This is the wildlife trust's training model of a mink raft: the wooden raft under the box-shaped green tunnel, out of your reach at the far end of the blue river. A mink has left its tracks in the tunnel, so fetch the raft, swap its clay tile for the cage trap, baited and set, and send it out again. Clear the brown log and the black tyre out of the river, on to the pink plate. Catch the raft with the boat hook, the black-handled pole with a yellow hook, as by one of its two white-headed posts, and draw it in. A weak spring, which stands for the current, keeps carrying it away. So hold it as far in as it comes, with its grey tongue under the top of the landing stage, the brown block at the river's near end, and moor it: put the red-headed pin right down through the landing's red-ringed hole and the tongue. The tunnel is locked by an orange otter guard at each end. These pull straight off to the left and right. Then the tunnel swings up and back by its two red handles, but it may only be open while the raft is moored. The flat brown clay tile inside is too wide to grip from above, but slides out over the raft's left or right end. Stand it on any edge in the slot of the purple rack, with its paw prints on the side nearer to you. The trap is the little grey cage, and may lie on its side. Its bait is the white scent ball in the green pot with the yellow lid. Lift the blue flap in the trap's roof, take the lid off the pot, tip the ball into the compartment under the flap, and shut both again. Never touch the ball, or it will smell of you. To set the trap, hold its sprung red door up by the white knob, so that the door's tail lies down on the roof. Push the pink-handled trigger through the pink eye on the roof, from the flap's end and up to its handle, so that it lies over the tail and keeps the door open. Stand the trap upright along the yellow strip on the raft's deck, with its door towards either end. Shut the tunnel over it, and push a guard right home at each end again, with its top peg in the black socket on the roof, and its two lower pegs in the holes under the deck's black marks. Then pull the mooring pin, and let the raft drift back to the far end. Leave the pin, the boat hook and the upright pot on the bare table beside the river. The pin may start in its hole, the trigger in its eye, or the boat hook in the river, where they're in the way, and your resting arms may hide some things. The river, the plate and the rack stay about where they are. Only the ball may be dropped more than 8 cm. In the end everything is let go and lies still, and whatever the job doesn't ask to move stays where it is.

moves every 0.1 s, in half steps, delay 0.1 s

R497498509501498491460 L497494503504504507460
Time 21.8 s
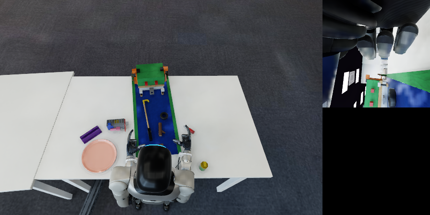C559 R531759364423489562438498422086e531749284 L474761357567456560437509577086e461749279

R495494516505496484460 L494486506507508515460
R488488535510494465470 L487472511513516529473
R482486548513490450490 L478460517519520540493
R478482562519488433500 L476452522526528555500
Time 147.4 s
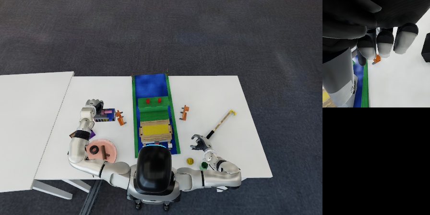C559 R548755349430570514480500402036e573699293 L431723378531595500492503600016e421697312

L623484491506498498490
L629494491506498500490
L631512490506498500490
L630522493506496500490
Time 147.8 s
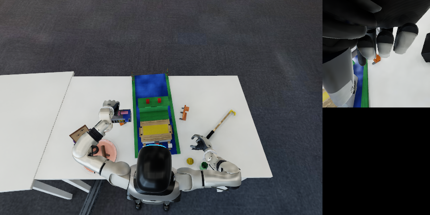C559 R548755349430570514480500402036e573699293 L455723375533594498492505600016e426698320

L620538494507496502490
L610548495509494501490
L589550497509494501490e575530558
L578544501509496501490e571542545
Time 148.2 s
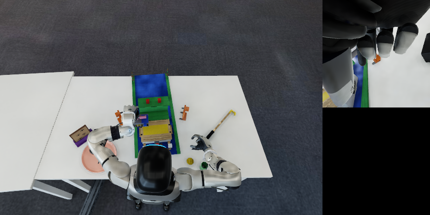C559 R548755349430570514480500402036e573699293 L476733372532595497491506599016e438703333

L569534505513498500490
L568532508512498498490
L568538510515500500490
L572544509513500500490
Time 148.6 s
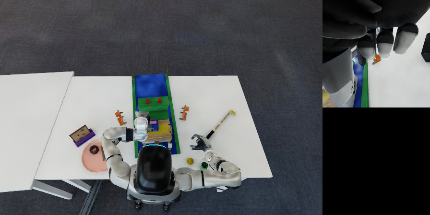C559 R548755349430570514480500402036e573699293 L488743372532595498489506599016e450713337

L547542508511500501490
L520532510511500501490
L506510513511502501490
L509502503
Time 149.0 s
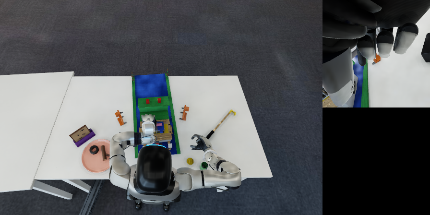C559 R548755349430570514480500402036e573699293 L491750372531595501486503599016e456721337

L500500500500500500490
L500500500500500500490
hold
L506500498
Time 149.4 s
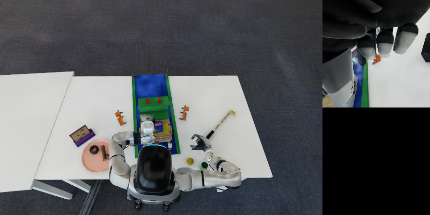C559 R548755349430570514480500402036e573699293 L491750373531595502485503599016e455721337

L506500498
R500500500498500501494 L508500498500502500518
R500500500500500500494 L508500498500502500518
L508500498500504500511
L508496499
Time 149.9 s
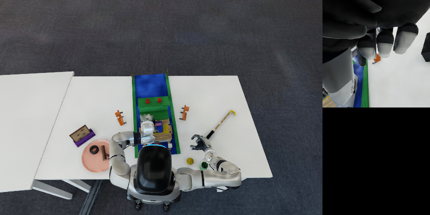C559 R547755349430570514480500402034e573699293 L491751372531595501485504599026e455721337

L506494500
L504496501
L503496501
L496490501
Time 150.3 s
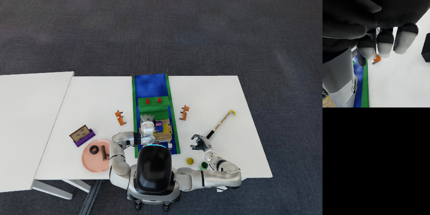C559 R548755349430570514480500402034e573699293 L492750372531595502486503599026e455721337

L491482499
L482466497
L474456498499502498500
L480472496
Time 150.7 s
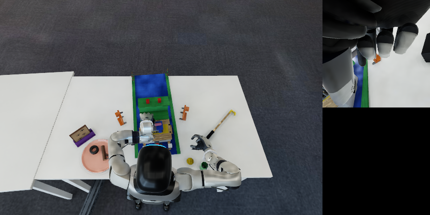C559 R548755349430570514480500402034e573699293 L489745373531595503487501599026e453718337

L494494494
L501502496
hold
hold
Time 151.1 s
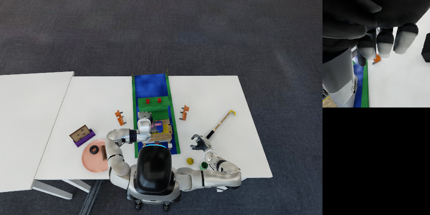C559 R548755349430570514480500402034e573699293 L488744372532595502488502599026e451715338

hold
hold
hold
L487496500499504498488
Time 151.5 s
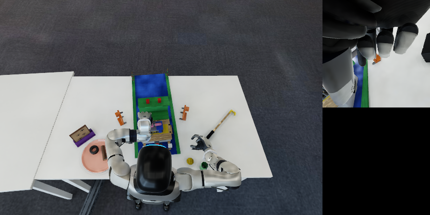C559 R548755349430570514480500402034e573699293 L488744372532595501488503599026e450716337

L479492500500506494488
L472486498499512490495
L472480498500516487500
L460472498498520482500
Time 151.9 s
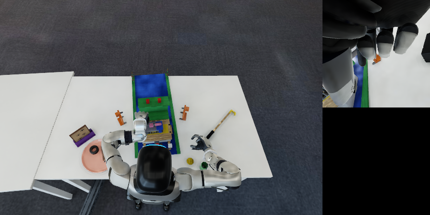C559 R548755349430570514480500402034e573699293 L483743372536593498492505600019e443718333

L451466497499524477500
R494490508499498498500 L439460492498520475500
R489482518499496496500 L433456486498516473500
R479464538500494494500 L424458478495506472500
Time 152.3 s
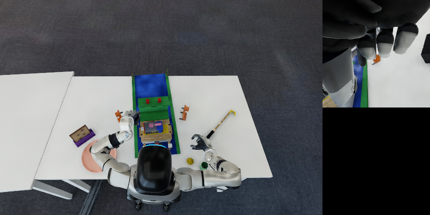C559 R547754350432572513481500402034e573698293 L470738371548587491501510600019e432720323

R468452552499494492500 L415460470493498471500
R453440571500492485500 L405464459489482472500
R440436582500488481500 L396466449486468475500
R423444583500484475500 L390470443482456476500
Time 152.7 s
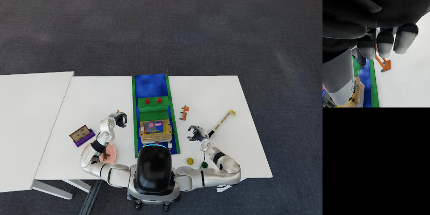C559 R537742364437577509489503401034e572698301 L450734362564576491488522597019e422719307

R420458578499482469500 L388470439480452477500
R416474566499482465500 L380470437478448478500
R419484561502482461500 L373468435478444478500
R420496551504482461500 L370470434478444478500e488460435
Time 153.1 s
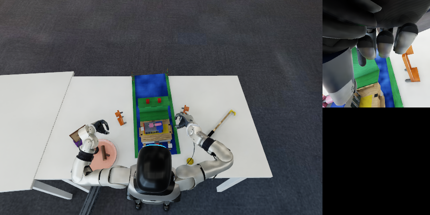C559 R521738373449586500503502400034e566701315 L431732352574567500465538586019e419716295

R418506540504482461500 L369472432477446480500e491452444
R413522511504482461500 L371486444486450488500
R410534487507482462500 L370502455493452498500
R445522486507490475500 L373538475507462521500
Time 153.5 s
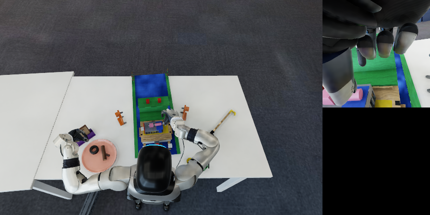C559 R504744375470595493517498401034e556702328 L408729341577561518445550567019e418712287

R481500500509496489500 L374570492513468540500e505520482
R501486510510500497500 L387592508522480556500e510540484
R495484510508498499500 L399602517522486564500
R494484508506498500500 L410602522524490564500
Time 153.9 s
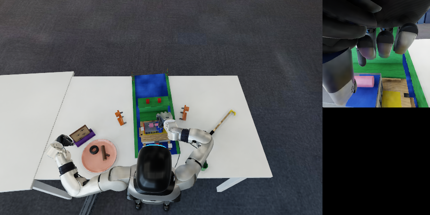C559 R502746373475597493518498402034e551703331 L388744342554574540423523560019e419718286

R494484508506498500500 L417594522520494565500
R494488506 L431586515516496556500
R495490504 L442580510513496546500
R497494503 L466576505506498532500
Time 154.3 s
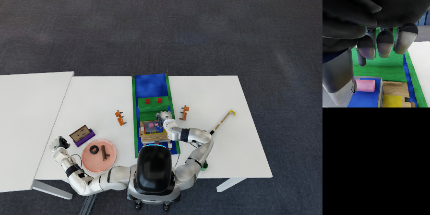C559 R501744374475597495519500402034e551703331 L376758348525580554419487557019e423727290

L484578501500500521500
L499576498495502512500
L508574498494502506500
L508550491492502502500
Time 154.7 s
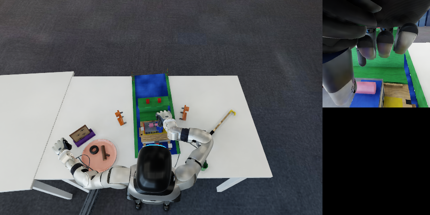C559 R501744374475597496519501402034e551703331 L375770351518580557419478555019e425730296

L502528487492502502500
L500510485493502504500
L499506490495502504500
L499504492
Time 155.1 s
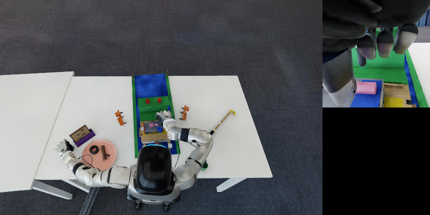C559 R501744374475597496519501402034e551703331 L376773350517581556419479555019e425731298

L499504492
L498502494
hold
hold
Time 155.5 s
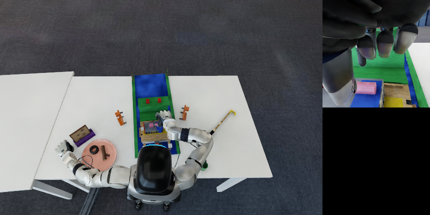C559 R501744374475597496519501402034e551703331 L376774349517582555420480556019e425731298

hold
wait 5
R500506500 L503500501498504501500
R502512499 L506502505497508503500
R502524499497500499500 L509502510494514506500
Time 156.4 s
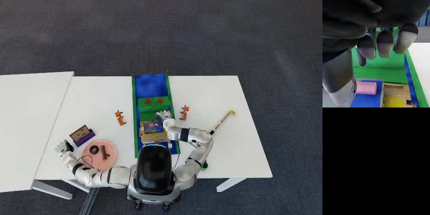C559 R501744374474597496519501402034e551704331 L376774349517583553421479558019e425730298

R504536499 L515504514492520509500
R504540499 L517504515492524509500
R504536499 L519504515494522506500
R504524499 L521504512496518501500
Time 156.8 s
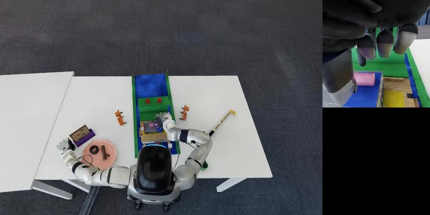C559 R501750374475597495519500402034e550706331 L378774352520586548431478568019e425729300

R504512499 L521504512498514501500
R504506499 L521502514501512497500
R503506497 L524500516501512497500
R504506499 L526502517503510495500
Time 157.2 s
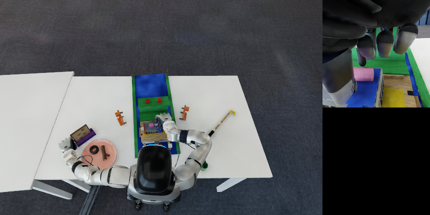C559 R501751374475597495519500402034e550707331 L381774353522586545435478573019e425729300

R504506499 L526502517503506495500
R502504499 L527502519503504495500
R501502497 L528504516
L528502516503502495500
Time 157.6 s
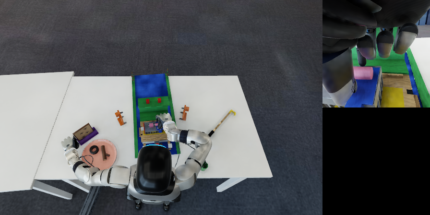C559 R501751374475597495519500402034e550707331 L384774356524587544438478576019e425730299

L526502517505502494500
L519502513505500494500
L513502508505500494500
L510502505503500495500
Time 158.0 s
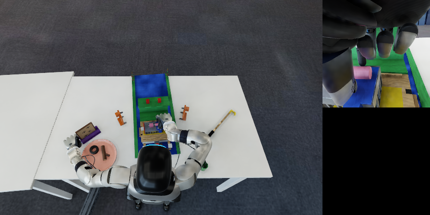C559 R501751374475597495519500402034e550707331 L386774357524586544439478576019e426731298

L508502504503500495500
L508502504503500495500
L508502504503498495500
L505502503
L505500503
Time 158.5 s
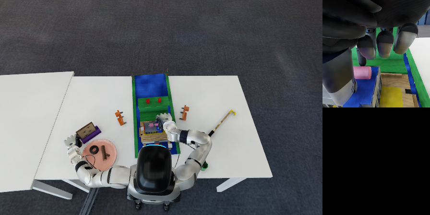C559 R501751374475597495519500402034e550707331 L387774357526585545438479576019e426732298

hold
hold
hold
hold
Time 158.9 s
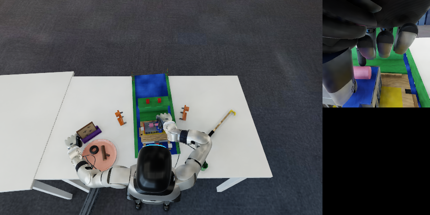C559 R501751374475597495519500402034e550707331 L387774358526585545438479575019e426732298

R500500500500500500468
R500500500500500500468
R500502500500500500489
R500500500500500500489
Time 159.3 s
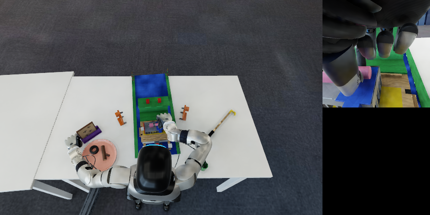C559 R501751374475597495518500402014e550707331 L387774358526585545438479575019e426732298

R500500500500500500489
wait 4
R503500501 L496494495498502501516
R507500502 L495486491496504501516
R516500503 L490470482494506502508
R522500504 L485454478492506502500
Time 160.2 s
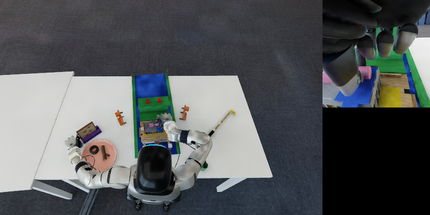C559 R503751375475597495518500402014e551707330 L387774355528586542439482577029e425730295

R529502506 L496444461478516505500
R532500507 L512440450466526506500
R532500507 L532432442456540508500
R533502506 L548428439452546507500
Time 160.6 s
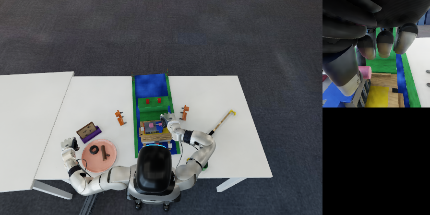C559 R508751375475597495519499402014e555706328 L388765345530594519451498587029e422724287

R549490501499508503490 L567428454461548504500
R562478497498516507490 L583434470473548500500
R590466478499536511490 L599438496491546497500
R602462457496548514490 L612440509500544494500
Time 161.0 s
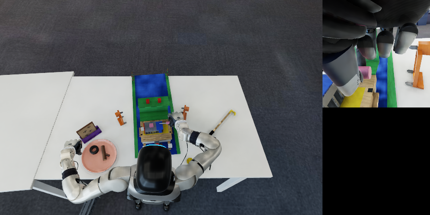C559 R521749375473596498508500400014e562703321 L402755337531594489479518596029e420716279

R614472443499556509490 L624446526513540489500
R612486437500554506490 L629454530520536485500
R607518435500550500490 L633458536524534484500
R603538436499548498490 L635460537524534484500
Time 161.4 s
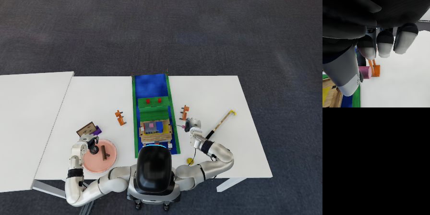C559 R545747364472596507471498404014e570701308 L426747342536593490505509599029e420716278

R585572444501538496490 L637464534522534483500
R573594452500532494490 L636468532522534483500
R558606463502524493490 L630470532520534483500
R554610466499520492490 L625474530519532486500
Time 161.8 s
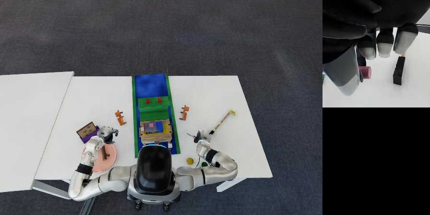C559 R557763355477597511452498412014e572705301 L451739349544590495529491595029e420719286

R536584480500512494490 L612480528515528487500
R523560493502506493490 L602484524513524488500
R513530496 L593488523511522488500
R508516493 L592488525513522489500
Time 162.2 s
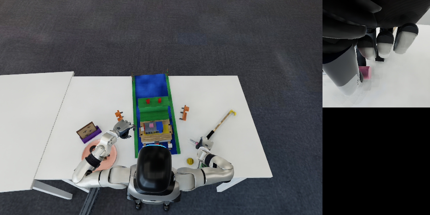C559 R561775353479597513448500415014e572712301 L472734354552585495545478587029e421721300

R508506493 L599486529515524489500
R506506492 L607484533518524490500
R506506492 L608490535522524497500
R504506492 L607496533529524506500
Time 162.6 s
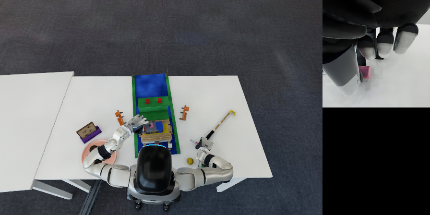C559 R561775353479597513448501415014e571713301 L492729358558582494558465574029e429725315

R505504494 L584514526540516527500
R503502497 L562530518549508543500
L528542508554498556500
L506546500557492560500
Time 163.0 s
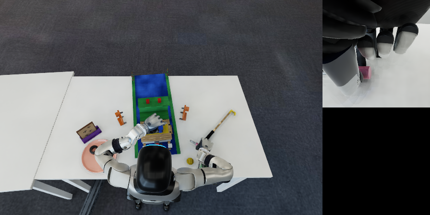C559 R562776352480597513448500415014e571713301 L505734360538592509573464558029e438727325

L494546494557488562500
L493542492559490561500
L494538495558490557500
L495538497555492554500
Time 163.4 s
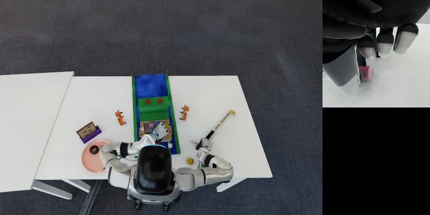C559 R562776352480597513448500415014e571713301 L504745357501592538582477553029e444729327

L503534503542494541500
L507532510532494530500
L513528515525496519500
L513530515519496515500
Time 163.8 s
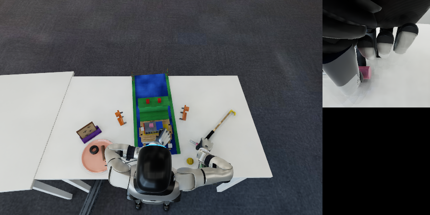C559 R562776352480597513448500415014e571713301 L505750359480580557585485551029e450730329

L519544513509498508500
L526544523507498502500
L522522522506500498500e530504503
L511504515506500498500e519492509
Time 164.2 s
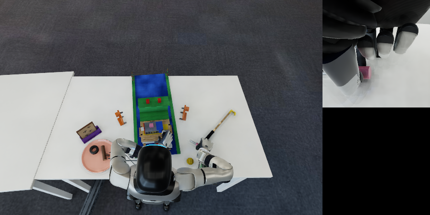C559 R562776352480597513448500415014e571713301 L508759360476578558585487552029e457728333

L507492508506502498500
L506494505
L506490506
L506488506506500498500
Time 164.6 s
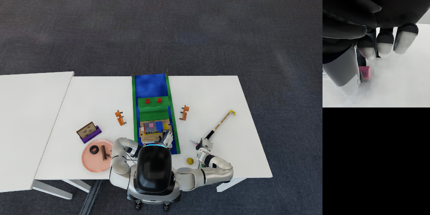C559 R562776352480597513448500415014e571713301 L508759361476578558585487552029e458727334

L506490505
L505494503
L503494503
L503496501
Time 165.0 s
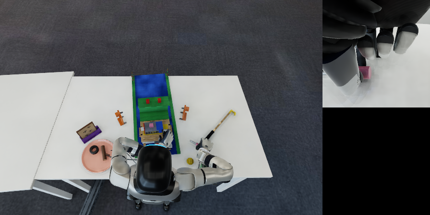C559 R562776352480597513448500415014e571713301 L509758361476577559585486552029e459727334

hold
hold
hold
hold
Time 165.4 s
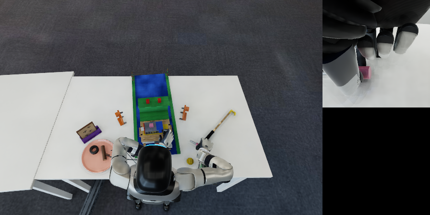C559 R562776352480597513448500415014e571713301 L509758361477577560585486551029e459727334

R500500500501500502518 L499500504
R500500500500500500518 L499500509
R500490500501500502511 L498502520499500498500
R502482499 L498504526
R502464499 L496504527e507482510
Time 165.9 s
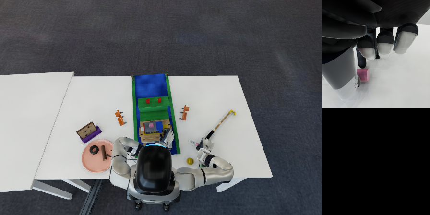C559 R564774352481597513447501415024e572711300 L510758363479577561585484550029e459726335

R499452503502498506500 L491504526e508480512
R513436496506500513500 L490506514
R526428490509500520500 L493506504
R531426486515500527500 L494494500497498499500
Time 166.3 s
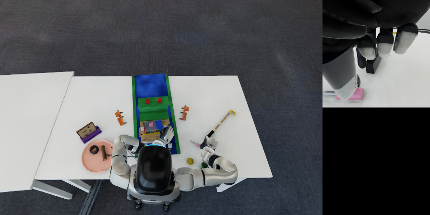C559 R569764350479597515446502416024e573702296 L509757366479577560585484550029e460723336

R526432483516498531500 L495486497495498497500
R524444476519500534500 L495472497492498496500e498468513
R524452471521502533500 L495464497490498495500e497460516
R521466462524504535500 L494460502487498493500
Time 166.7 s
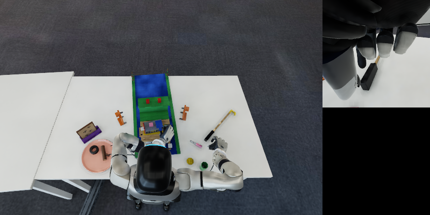C559 R574754345463590524446501416024e572691289 L510752367481578559585482550029e459720338

R522470457525506534500 L491462505486498494500
R520480450528510535500 L494456514485498492500
R518486444528512535500 L494458521485498492500
R509502434529514537500 L494462527485498492500
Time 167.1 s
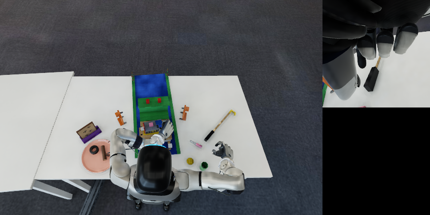C559 R577750337447576538443501418024e572690286 L509744369485583553583482552029e456712340

R500512429529514537500 L494464533487500492500
R490528423528516535500 L494470540487500492500
R481536420527514533500 L493474544487500492500
R465550423522512529500 L492482549487498493500
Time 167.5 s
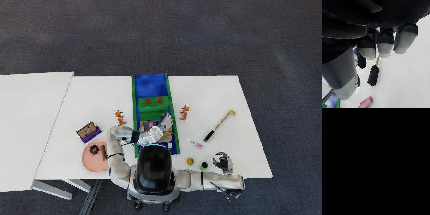C559 R575756325436553556434501425024e573701285 L508739374490588547583481553029e453708340

R454558428517510526500 L490488549489498493500
R470538453509506514500 L491494538492498494500
R491514478 L492496528494498495500
R505498490 L493496513
